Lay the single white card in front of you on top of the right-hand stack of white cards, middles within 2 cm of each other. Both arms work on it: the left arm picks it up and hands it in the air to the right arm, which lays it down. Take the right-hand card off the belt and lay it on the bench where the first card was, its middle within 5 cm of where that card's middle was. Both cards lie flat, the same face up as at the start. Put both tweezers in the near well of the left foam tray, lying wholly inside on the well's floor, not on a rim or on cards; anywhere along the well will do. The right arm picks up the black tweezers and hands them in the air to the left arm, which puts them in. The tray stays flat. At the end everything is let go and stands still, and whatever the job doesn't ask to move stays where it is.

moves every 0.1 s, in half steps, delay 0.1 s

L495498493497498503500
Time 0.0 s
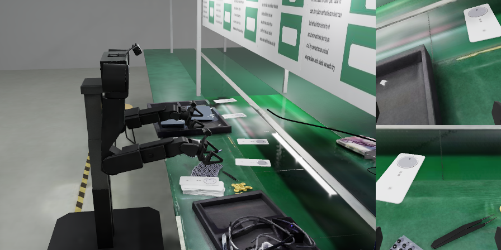C521 R535684639593536511512500401100e417682615 L521682755593535514503530405099e401679758

L492494486494498507500
L485482469489498509500
L478472453485496511500
L472480438479494513500
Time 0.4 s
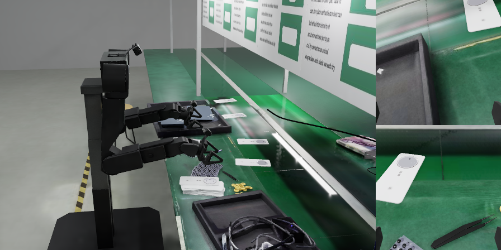C521 R535684639593536511512500401100e417682615 L518682753588545516504526403099e401680755

L464496426475494519500
L458518420473494524500
L458526420473494522500
L467530436476494521500
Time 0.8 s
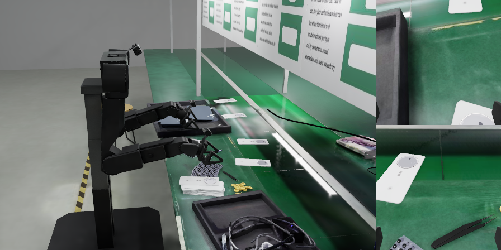C521 R535684639593536511512500401100e417682615 L511685740578562512507510401099e400682744

L475534450481496517500
L485526469487496510500e497500493
L487526473489498511500e498500505
L491518480497504508500
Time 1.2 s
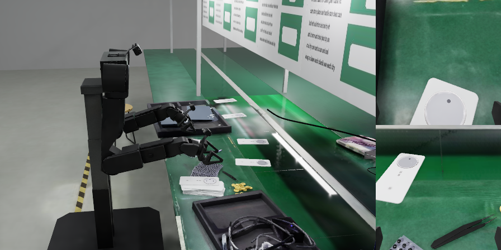C521 R535684639593536511512500401100e417682615 L507689733572569508511500401099e400683738

L496512495
L497508499
L497508497
L498508496
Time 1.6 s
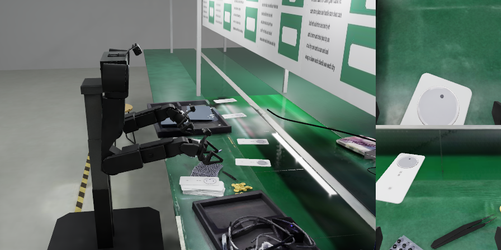C521 R535684639593536511512500401100e417682615 L507690733571570507510500401099e400683739

L498508496
L497506497
L497504499
L497504499
L497504499
L497504499
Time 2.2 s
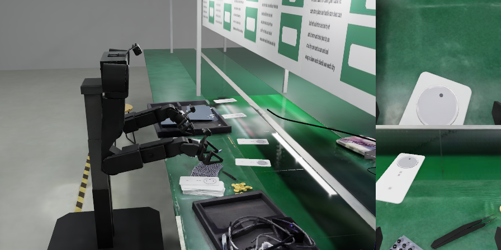C521 R535684639593536511512500401100e417682615 L507691733571570507510500400099e400683739

hold
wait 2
L496512502
L492522506
L490536506
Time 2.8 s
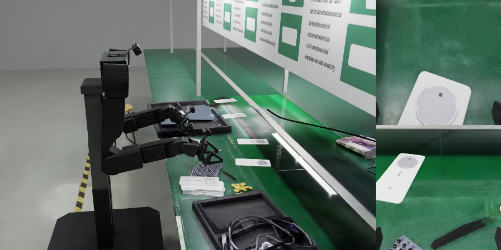C521 R535684639593536511512500401100e417682615 L506692732571570506509500400099e398683739

L494542507
L498538505e494498518
L498536505e495498519
L499526503
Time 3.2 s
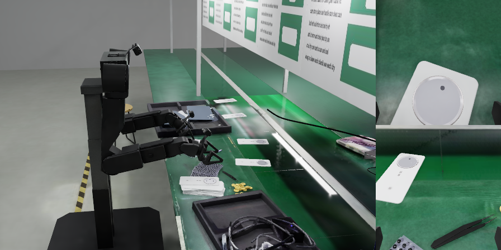C521 R535684639593536511512500401100e417682615 L506699733571570507509500400099e396682741

L499520498
L500514496
L501514497
L499516498
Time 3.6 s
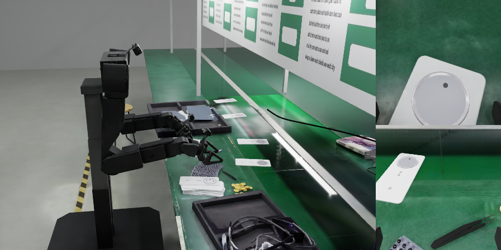C521 R535684639593536511512500401100e417682615 L506703733571570507509501400099e396682742

L499516498
L499514498e500498511
L499514498e500498511
L499514498
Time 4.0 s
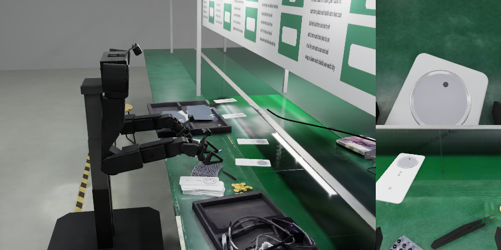C521 R535684639593536511512500401100e417682615 L506704733571570507510500400099e396682743

L499514498
L496514495499506503500
L492514492499510503500
L485514491502516504500
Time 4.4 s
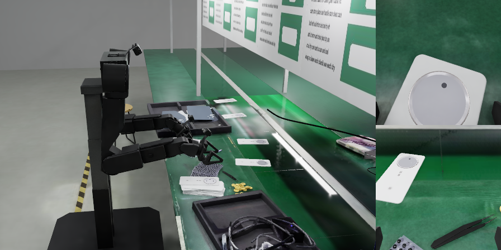C521 R535684639593536511512500401100e417682615 L506704733572569505507500400099e395682746

L481512486500520504500
L477512481500524504492
L475512476500524504492
L474512474500524504492
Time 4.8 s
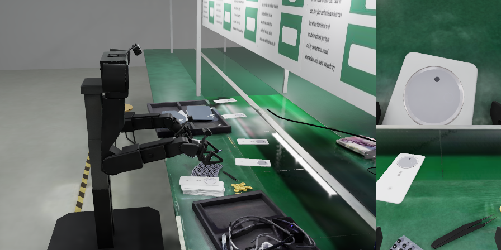C521 R535684639593536511512500401100e417682615 L504704731573569495492500400091e394680752

L474510479500522504500
L478510483500514504500
L479510485500514504500
L479510481500516504500
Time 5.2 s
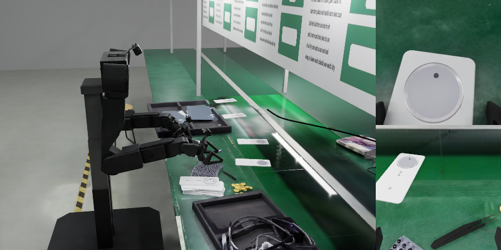C521 R535684639593536511512500401100e417682615 L502704729572569487482500402088e393679757

L480510483502516504500
L480510483500514504495
L480510483500514504495
L482510488502510504500
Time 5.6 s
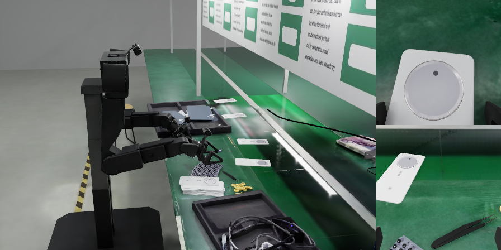C521 R535684639593536511512500401100e417682615 L500704727570569480473500404083e393678761

L485510491500504504500
L488510492
L488510492
L488510492
L488510492
L488510492
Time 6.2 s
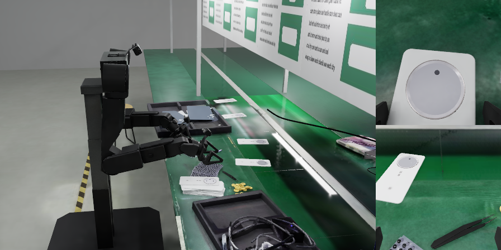C521 R535684639593536511512500401100e417682615 L500704727569569480471501404083e393677762

L491510493
L493510494
L493510494
L493510494
L493510494
L493510494
L493510494
L493510494
L493510494
L493510494
R499498503500498500500 L493510494501508502500
R499498503500494500500 L493510494501512502500
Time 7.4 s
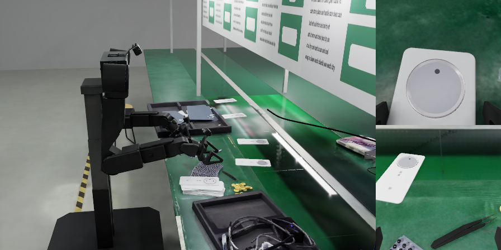C521 R535684639593536511512500401100e417682614 L499704726569569478470500405082e392677763

R498494505501490502500 L495510498501514502500
R497492503499486503500 L498510501502516504500
R496486506496482502500 L502510504502510504500
R495482509496478502500 L506510504
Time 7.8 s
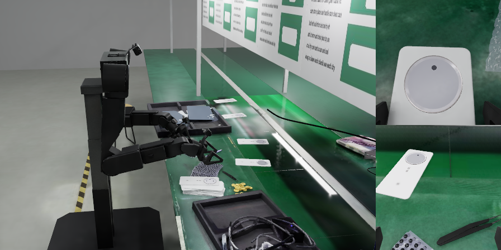C521 R534684641590539519521501402100e418681610 L497704725566569472461500408083e392675766

R495478515499474503500 L508510503
R496476517497470503500 L508510503
R498470520496466502500 L508510503501500502489
R498468520496464502500 L508510503501500502489
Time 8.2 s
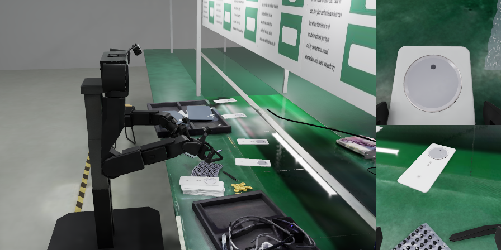C521 R532682645582542538541502409100e421678601 L498704725566569472461500408079e393675767

R496472521494464502500 L507510501501500502489
R498476520493464503500 L507510501501500502493
R496480521493464503500 L507510501501500502493
R497486519493466503500 L508510503501500502493
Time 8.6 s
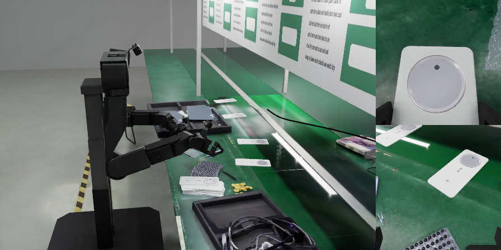C521 R530676651569545557564501423100e429673591 L498704725566569472461500408074e393675767

R495494519493466505500 L508500503
R495496519493464505500 L508492503
R497498519493464505500 L512464503
R499500518492466506500 L514436503501500497504
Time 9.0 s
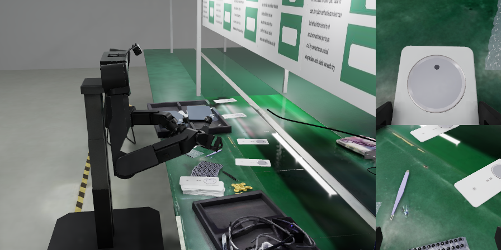C521 R528674656550549572582501442100e439668584 L497704725563572471460499408074e394675768

R497502519492466506500 L526418494501510491500
R496502521491466504500 L537408484499520487490
R497506519491466504500 L556402474502534484490
R496506521493466503500 L562402461499544483504
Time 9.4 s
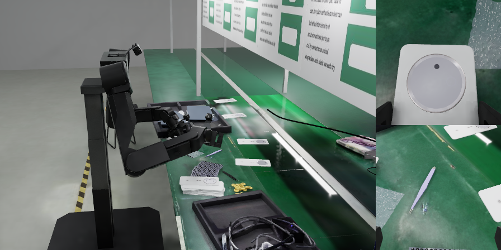C521 R525673662529553580594501465100e451662581 L498696721555574462447496415074e402674771

R498508520491466504500 L565412449500550485500
R495506519491466504500 L565426449502550488500
R499506518490468502500 L567446443501550491500
R498506516493470503500 L569454443501550491500
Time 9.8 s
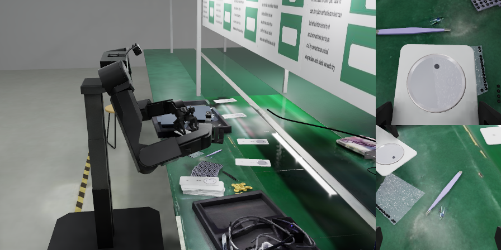C521 R523674667510557582599500487100e461657581 L505685709541571443421497439074e421671776

R499506513493476503500 L568468441501548493500
R501506513494480502500 L569472438501546493500
R497502514496482502500 L561474438498540494500
R500502511496484502500 L555474444498532494500
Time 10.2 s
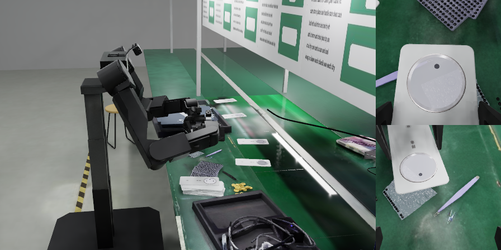C521 R522674669495561579600501506100e470652583 L514682696517572433403499474074e446663775

R499500509498488501500 L541476463497520497500
R503502507498492501500 L536474472496514495500
R500502506 L525474483498508494500
R501500508 L521472489498502494500
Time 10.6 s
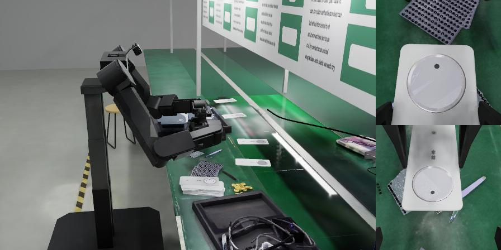C521 R522675670490562577599501512100e473650584 L518683691508572431401497486074e457659772

R501498508 L517468489495500493500
R499496509 L517470489495500493500
R500496506 L515470489495500493500
L515468489496500491500
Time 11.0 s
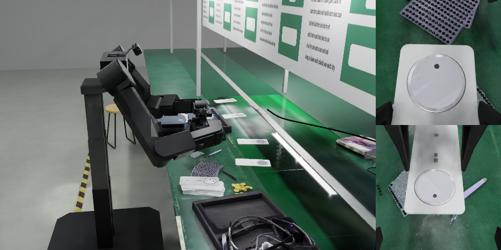C521 R522675670489562578599501513100e474650584 L518682691508572431401497486074e458659772

L511472491497500493500
L507482495
L506486498
L504490498
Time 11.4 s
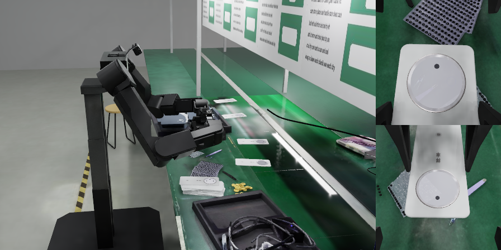C521 R522674671489562578599501513100e474650584 L519680690509571431401499486074e459658771

L504494498
L502496499
hold
hold
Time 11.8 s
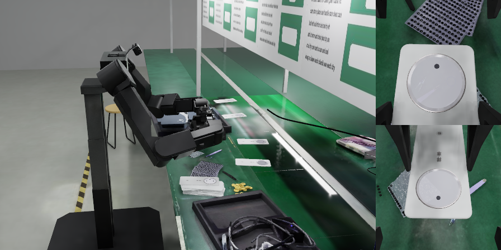C521 R522674671489562578599501513100e474650585 L520679690509571430401499486074e459658771

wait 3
R498508512
R497514523
R495520530500502500500
R494520526
R493520520
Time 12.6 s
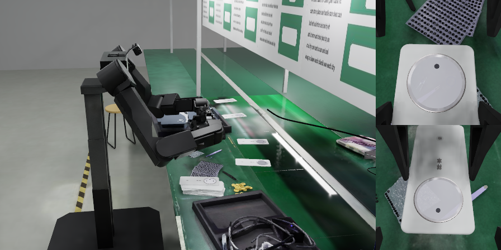C521 R521676676489562578599500514100e475653588 L520679690509571430401499486074e459658771

R495518515
R498514510
R499514507
R498516505
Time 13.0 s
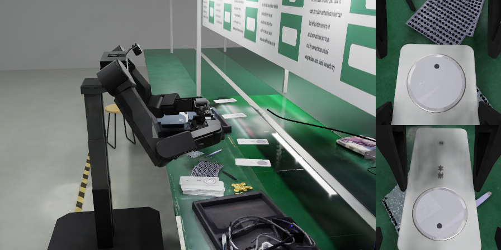C521 R521678679489562578599500514100e475655591 L520679690509571430401499486074e459658771

R499516507
R499516509
R498514505
R498510501
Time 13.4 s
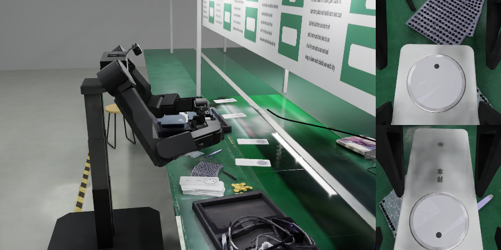C521 R521679682489562578599500514100e475656592 L520679690509571430401499486074e459658771

R498510496
R500508494
R500508494
R500508494
R500508494 L498500501500500500490
R498506496 L498502501500500500504
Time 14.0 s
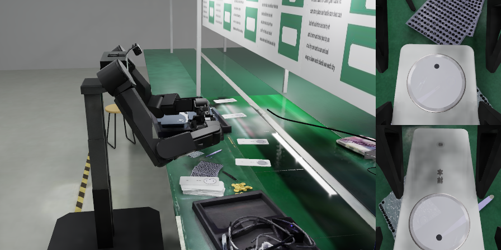C521 R520680682489562578599501513100e475656593 L520679690509571430401499486074e459658771

R501504497
hold
hold
hold
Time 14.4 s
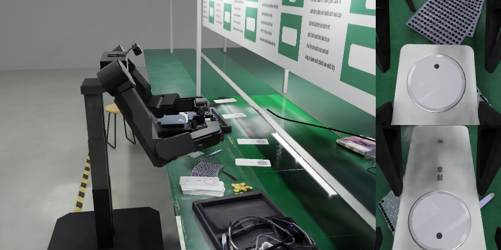C521 R521680681490562578599501513100e474656593 L520679690510571430401500486074e459658771

hold
R500500500498502501467
R499500498498502501467
R496498500500500500480
R497500499500500500493
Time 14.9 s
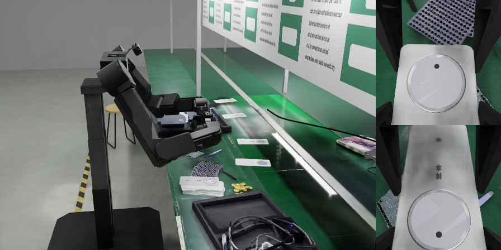C521 R521680681490562578599501512075e474657593 L520679690510571430401500486074e459658771

R496500502500500500493
R496500502500500500493
hold
hold
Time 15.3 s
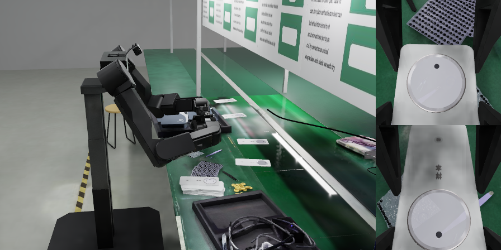C521 R521680681490562578599501512075e474657593 L520679690510571430401500486074e459658771

hold
hold
L500500500500500500521
L500500500500500500521
L502500499500500500514
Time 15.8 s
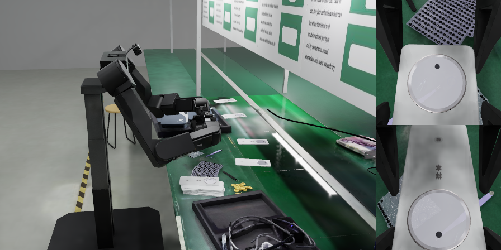C521 R520681681490562578599501512075e474657593 L520679690510571430401500486093e459658771

R504496498
R504498498
R503496501
R504498500
hold
R503500486 L499492503
R505500472 L499484507
R505500450 L497478508
R506502426498506501490 L500470511
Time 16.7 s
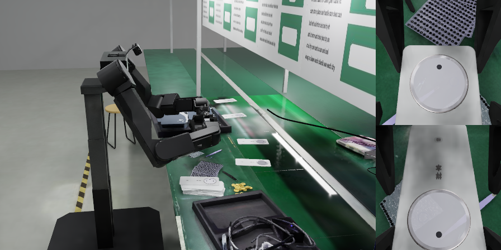C521 R519680679489561578599500514075e471657590 L519678690509571430401499486093e459658772

R503504420498524501490 L504468516
R488506431501536502490 L504468516
R462506436502542499490 L505476511504504498500
R460502430499548498490 L504486509508508499500
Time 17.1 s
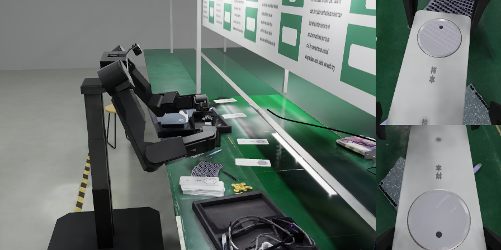C521 R520681667503561579600503494074e462657582 L519674692509571430401499486093e460656773

R457494423500552496490 L508494508517516499495
R458494422498552494490 L505504507524522501495e557438511
R454492426500552496490 L513516505533526501491e573422504
R458490426500552496490 L515524511539532499494
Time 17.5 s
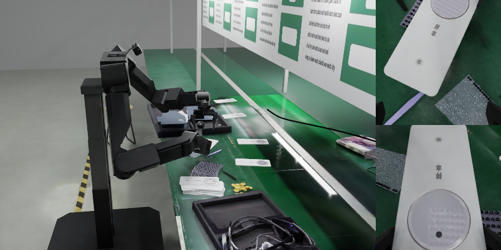C521 R513683650537562569588502452075e432661574 L520673692499580440400501502086e469647773

R459492428501554497490 L518530507542534497490
R460492430501554497490 L516532496540534498494e576418459
R457492438503554497490e378506530 L513528486539536494490e575416451
R457494434501554497490e384504538 L520528500543536488494
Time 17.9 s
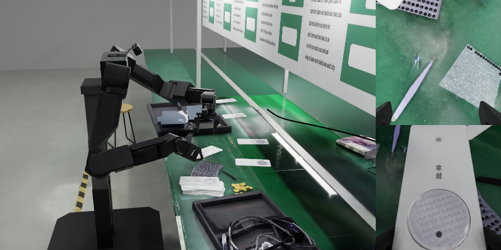C521 R507683635559563551565501424075e411662575 L522678693491592463403501524074e481634769

R458494431501552497490 L520532500539534486490
R462494431503554497490 L515534494539536486494e545450436
R465504437501554497490 L514528492536536483490e542448439
R467514442501552497490 L522520501538538477494
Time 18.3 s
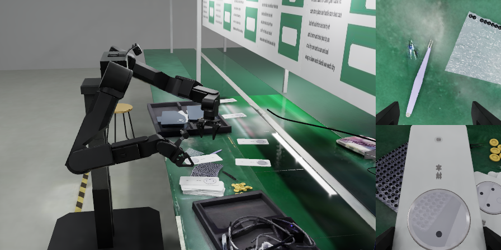C521 R499683619576562521528499404075e390663586 L525685693499600495414501552060e491625757

R475526461504544498490 L514520496529532481492
R481534469503536501490 L508524492525528483500
R490530480503526501490 L503518492519522488495e515478468
R490528482501518502490 L498518490514518492500e515470474
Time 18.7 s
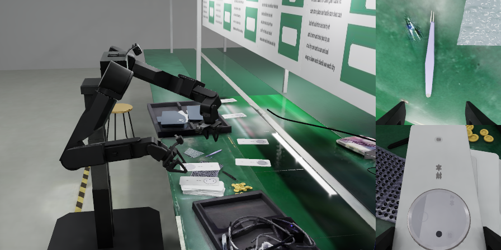C521 R496687613580560502503500400075e381666598 L528689693511599511426501567051e494621750

R493522488499510503490 L512512502513514490500
R494516492499504503490 L516506491502506495500
R495510493 L513516490
R495510493 L516520491e511476476
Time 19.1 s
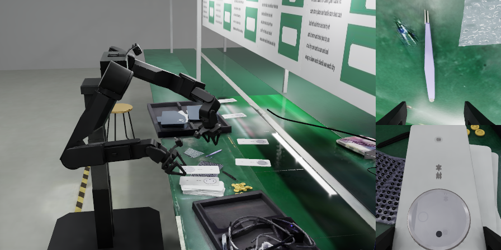C521 R496688612581559500500500400075e380667601 L531691693518597516431501572050e495618746

R495510493 L514526496e513470475
R495510493 L520520511507502497500
R496508495 L520502507
R497506499 L507500501
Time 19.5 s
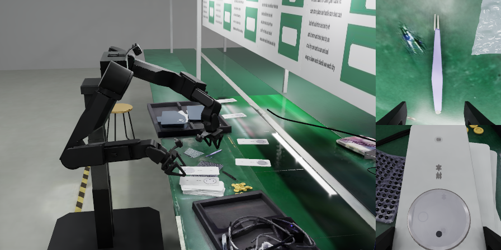C521 R496689611580560499499500400075e380667601 L533696693516598515430501572050e496617743

L504498498
L503498497
L504498498
L504498498
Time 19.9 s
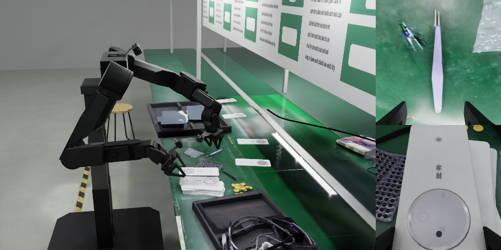C521 R496689611580560499499500400075e380667602 L533696693516598515430501572050e497616743

L504498498
L503498501
L502498499
hold
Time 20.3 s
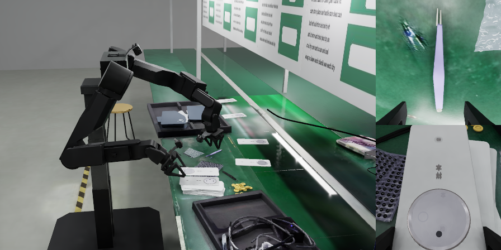C521 R496689611580560499499500400075e380667602 L533696693517597515430501572050e497616742

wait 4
R500512500 L496512502
R499524498 L495522504
R497532499 L494526507
R497530499 L493526505e502496490
R501524502 L491528504e502496488
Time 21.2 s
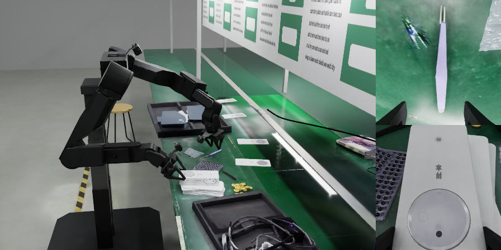C521 R496694610580560498497500400075e379667602 L534699693517597514430502571050e497616742

R500522504 L492522508
R500514506 L503506503
R499508507 L503508503
R500504506 L503512501
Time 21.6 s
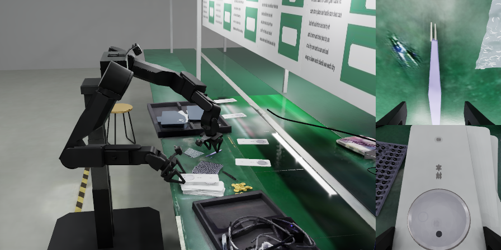C521 R495696609580560497497499400075e379667602 L532702693516598515430501571050e497616741

R500502506501500502520 L501516502
R500502506501500502520 L498518501
R503500507502498499515 L496520502e500500489
R503498507 L496520502e502500488
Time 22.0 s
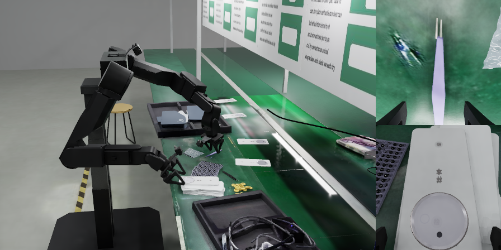C521 R495697610580561497497499400093e379667603 L533704693517597515430502571050e497616740

R502498504 L493516503
L499506503
L498506501
L498506501
L499506503
L499506503
L498506501
L498506501
L498504501
L499504503
L499504503
L501504502
L499504503
L499504503
L498504501
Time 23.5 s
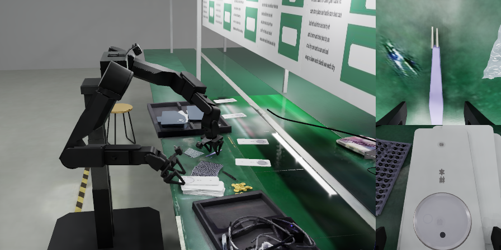C521 R495697610580561498497500400093e379667603 L533705693516597515430501572050e497616739

hold
R500490500 L500504500
R500478500 L501506502
R507456501 L501506502
R512438502 L501506502
R517446504499490498500 L501506502500500500474
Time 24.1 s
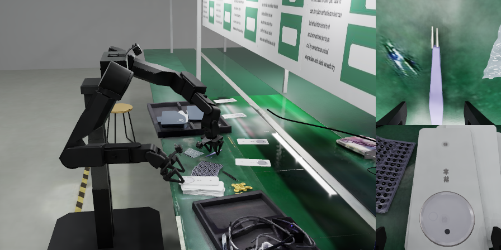C521 R494693612577563499498501400093e380667601 L533705693516597515430500572050e497616739

R523456503498480501500 L501506502500500500474
R500500500500500500500 L500500500500500500485
R500500500500500500500 L500500500500500500500
R493508509502498506500
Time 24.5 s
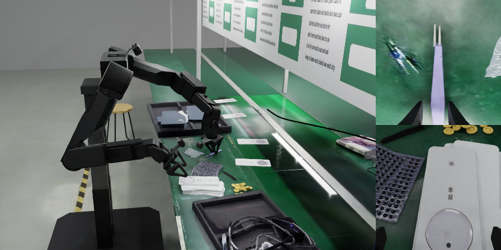C521 R496690614577564505503504400093e383667597 L533705693517597515430501572023e497616738

R501496497
R502496490
R501498493
R501498493
